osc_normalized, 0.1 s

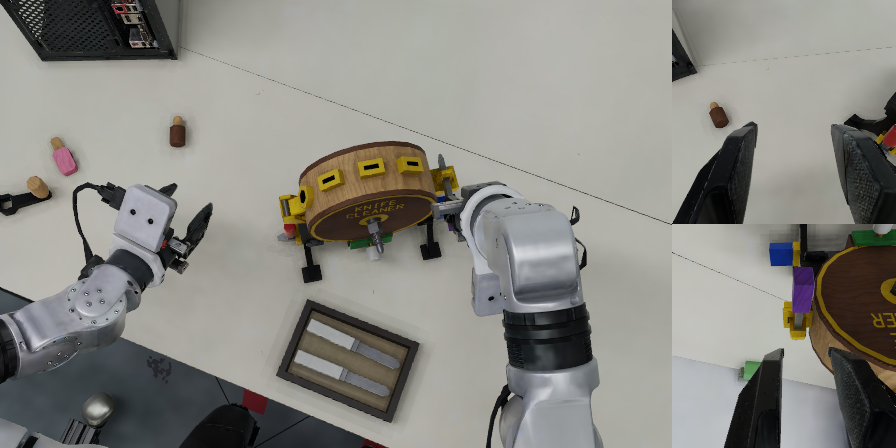R 392 -68 210, 41 25 -88, -52 85 0, 24. L 306 222 138, 90 -7 -43, -10 -99 -5, 42. Camera 105 -38 942, 28 11 -95, 37 -93 0

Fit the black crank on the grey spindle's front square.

[0.000, 0.000, 0.000, 0.000, 0.000, 0.000, 0.41, -0.029, 0.083, -0.034, 0.002, -0.018, 0.159, -0.02]
